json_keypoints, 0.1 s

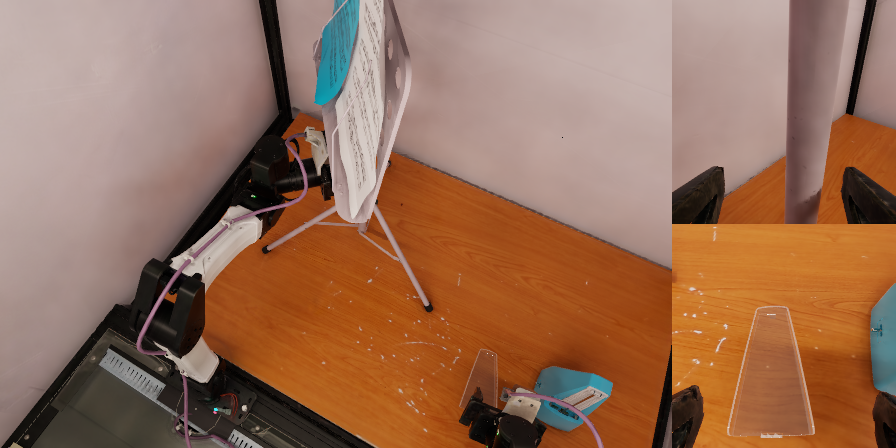R 249 -237 108, 75 10 -65, 12 -99 -2, 88. L 482 199 327, 68 -73 -2, -73 -68 2, 61. Camera 14 -5 1056, 40 22 -89, 49 -87 0
{"right": {"points": [159.2, -249.5, 186.3, 242.7, -183.9, 108.7, 255.5, -290.8, 106.9]}, "left": {"points": [400.4, 286.8, 329.6, 452.5, 171.3, 328.1, 511.6, 226.3, 326.3]}}

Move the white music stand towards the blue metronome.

{"right": {"points": [145.0, -267.8, 213.3, 222.9, -211.3, 123.4, 226.1, -319.7, 123.5]}, "left": {"points": [416.4, 273.0, 330.7, 460.6, 154.5, 329.7, 522.7, 204.5, 328.5]}}
